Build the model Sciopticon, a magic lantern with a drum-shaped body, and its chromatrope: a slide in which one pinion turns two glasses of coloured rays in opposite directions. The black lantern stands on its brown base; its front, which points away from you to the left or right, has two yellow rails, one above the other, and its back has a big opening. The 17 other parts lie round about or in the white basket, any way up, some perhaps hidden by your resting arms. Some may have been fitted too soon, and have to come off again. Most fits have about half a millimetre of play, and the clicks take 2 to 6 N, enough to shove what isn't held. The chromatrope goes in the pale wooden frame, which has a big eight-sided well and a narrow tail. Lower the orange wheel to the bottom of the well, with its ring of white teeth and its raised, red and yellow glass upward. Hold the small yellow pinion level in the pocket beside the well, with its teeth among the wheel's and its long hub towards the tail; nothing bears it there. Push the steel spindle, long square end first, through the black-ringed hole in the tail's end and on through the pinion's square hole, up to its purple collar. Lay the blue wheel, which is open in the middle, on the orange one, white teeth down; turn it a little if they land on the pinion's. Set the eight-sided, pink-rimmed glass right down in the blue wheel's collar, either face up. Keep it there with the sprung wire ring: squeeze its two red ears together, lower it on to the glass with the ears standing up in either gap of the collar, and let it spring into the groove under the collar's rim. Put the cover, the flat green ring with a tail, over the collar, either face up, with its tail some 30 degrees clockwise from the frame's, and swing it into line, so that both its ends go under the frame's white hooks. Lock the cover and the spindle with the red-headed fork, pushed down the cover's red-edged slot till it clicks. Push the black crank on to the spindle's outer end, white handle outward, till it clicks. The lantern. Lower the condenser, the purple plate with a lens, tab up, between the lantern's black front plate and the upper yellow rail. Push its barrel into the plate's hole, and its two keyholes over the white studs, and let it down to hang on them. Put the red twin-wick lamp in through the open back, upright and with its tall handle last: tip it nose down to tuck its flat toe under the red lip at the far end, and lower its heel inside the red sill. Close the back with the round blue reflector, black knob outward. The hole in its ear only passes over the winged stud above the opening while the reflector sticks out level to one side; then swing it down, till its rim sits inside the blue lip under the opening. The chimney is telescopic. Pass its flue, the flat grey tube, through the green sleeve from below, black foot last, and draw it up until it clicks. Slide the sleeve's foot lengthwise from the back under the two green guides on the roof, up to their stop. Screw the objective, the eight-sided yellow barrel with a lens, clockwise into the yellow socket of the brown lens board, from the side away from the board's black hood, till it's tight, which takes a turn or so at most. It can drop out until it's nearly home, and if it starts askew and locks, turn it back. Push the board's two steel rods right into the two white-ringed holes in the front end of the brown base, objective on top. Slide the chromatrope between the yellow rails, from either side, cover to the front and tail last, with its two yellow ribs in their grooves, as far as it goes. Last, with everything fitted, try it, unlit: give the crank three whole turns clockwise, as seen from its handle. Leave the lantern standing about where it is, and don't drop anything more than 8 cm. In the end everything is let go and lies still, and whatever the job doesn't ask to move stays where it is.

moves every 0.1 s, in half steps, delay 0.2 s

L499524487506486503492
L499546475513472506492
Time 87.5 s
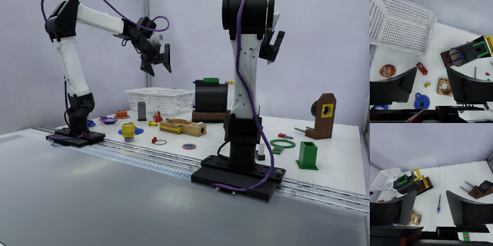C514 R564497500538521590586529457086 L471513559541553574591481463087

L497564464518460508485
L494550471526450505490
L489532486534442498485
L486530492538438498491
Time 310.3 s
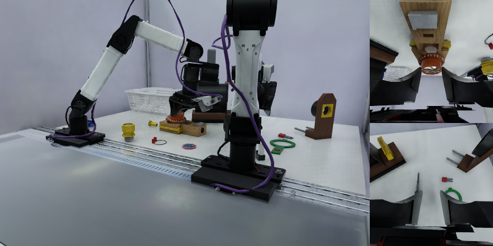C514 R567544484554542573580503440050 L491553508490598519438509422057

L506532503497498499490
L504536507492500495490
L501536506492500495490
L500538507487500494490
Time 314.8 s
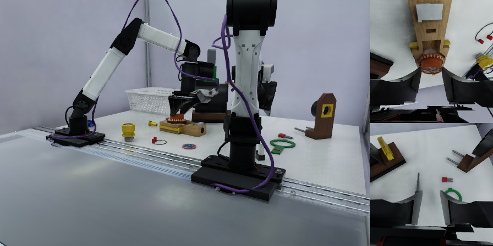C514 R567544484553542573580503440050 L491555511494599488441487421057

L502514499519502500490
L502510496521504499490
L501514497525504499490
L502510496527502498490
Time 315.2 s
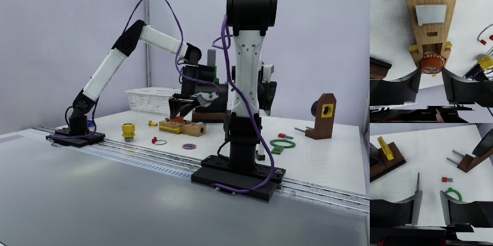C514 R567544484553542573580503440050 L490558511492599489441486421057

L503504498524500497490
L503500498521498497490
L504500500520498495490
L504500500518498494490
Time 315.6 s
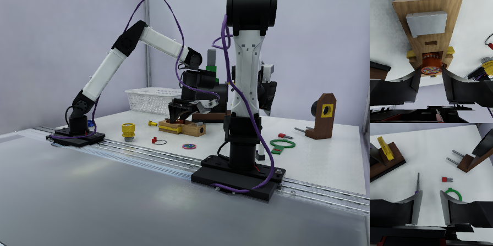C514 R567544484553542573580503440050 L490562510489599498439492421057

L504502500516498495490
L506504499513500495490
L506506499510500494490
L503506498509500495490
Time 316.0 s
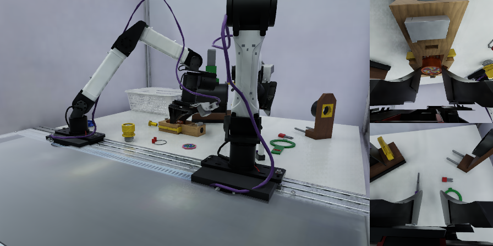C514 R567544484553542573580503440050 L490563510489599502440495420057

L502506499507500496490
L503504498507502496490
L503504498507502496490
L502504499507502496490
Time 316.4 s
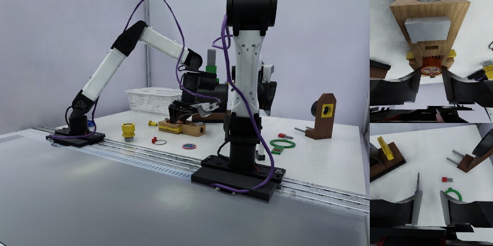C514 R567544484553542573580503440050 L490563510489599503440496420057

L502504499507502496490
L502504499505502497490
L504502500
L503502501
hold
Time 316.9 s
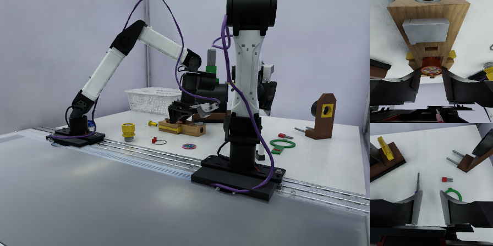C514 R567544484553542573580503440050 L490563510490599506440499420057

hold
L503502501501500497514
L502502499501500497506
L502502499501500497505
L509500499
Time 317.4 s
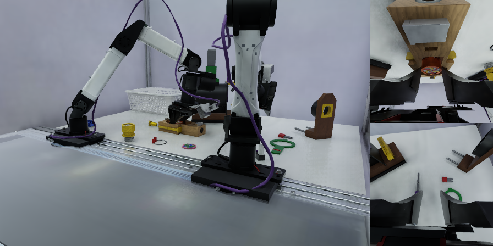C514 R567544484553542573580503440050 L489564510490599507440499420061

L511498498
L512496497
L511498496
R471510498 L511478496
R443520499 L511462496
R419528497 L511444496
R414534495 L502426503496496489500
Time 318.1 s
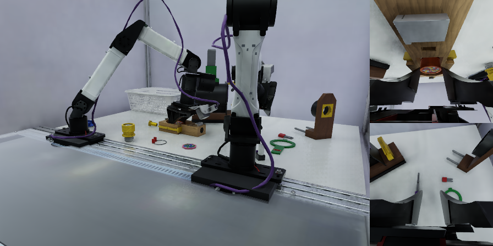C514 R566545484553542573580503440050 L489564510489599508440499420062

R425536491500510500500 L487412510494492485500
R441532491502514499500 L470412513494490485500
R479542503502516499500 L449412523491484480500
R512550516503516498500 L424426533487478478500
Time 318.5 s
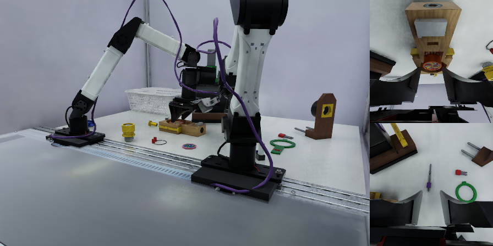C514 R550550485548544576584503445050 L492558510498600505440503420062

R527538514503516498500 L416442538482474473495
R523516507506512499500 L425450542482474466495
R513488506511508498500 L439462538481476460494
R509484504509508499500 L444476535482478457500
